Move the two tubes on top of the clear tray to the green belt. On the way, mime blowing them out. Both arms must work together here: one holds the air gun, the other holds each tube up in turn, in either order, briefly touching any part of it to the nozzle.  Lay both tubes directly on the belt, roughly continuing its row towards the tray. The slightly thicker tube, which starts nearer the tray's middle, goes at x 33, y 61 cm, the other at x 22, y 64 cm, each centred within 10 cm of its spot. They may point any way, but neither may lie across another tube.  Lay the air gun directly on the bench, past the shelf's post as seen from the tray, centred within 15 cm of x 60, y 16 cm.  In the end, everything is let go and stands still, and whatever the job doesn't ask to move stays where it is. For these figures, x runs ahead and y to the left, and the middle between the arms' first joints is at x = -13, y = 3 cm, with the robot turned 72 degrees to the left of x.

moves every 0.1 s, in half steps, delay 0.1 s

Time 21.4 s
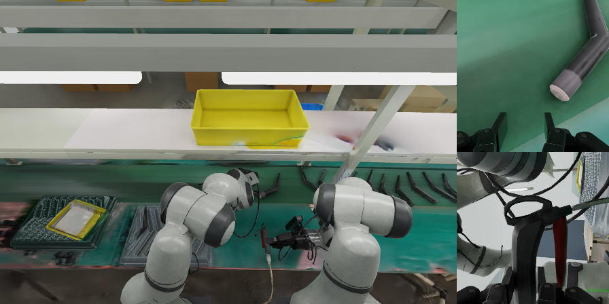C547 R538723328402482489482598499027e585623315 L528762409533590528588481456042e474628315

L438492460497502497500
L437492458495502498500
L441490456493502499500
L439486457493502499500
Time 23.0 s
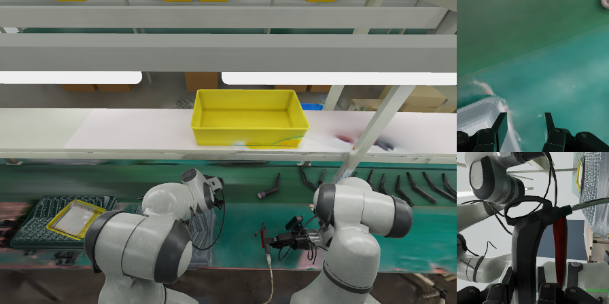C547 R538723328402482489482598499027e585623315 L480747381528595511591477465042e451609286

L433490473496490506500
L434492475496488506500
L430492476496486506500
L432492476496486506500
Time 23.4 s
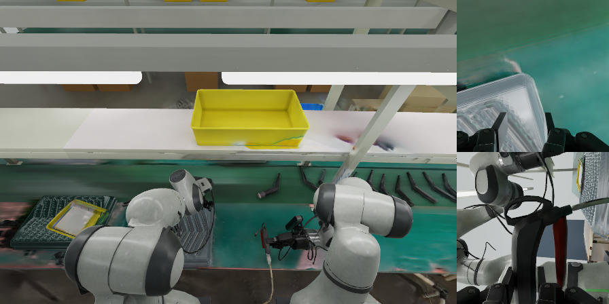C547 R538723328402482489482598499027e585623315 L466745377523597511594480473042e448608279

L434492475496488506500
L434492475495488504500
L432492476495488504500
L432492476496488506500
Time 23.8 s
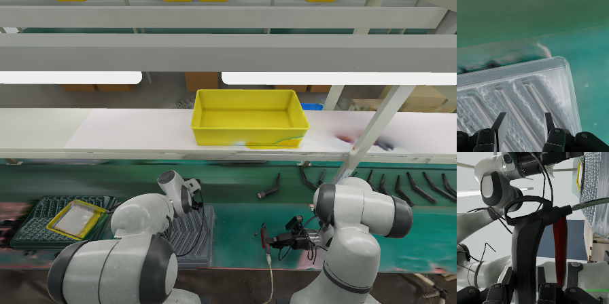C547 R538723328402482489482598499027e585623315 L452743374519598511597483483042e446607274

L435492477496486506500
L435494477496486506500
L435492477497488503500
L435492477497488503500
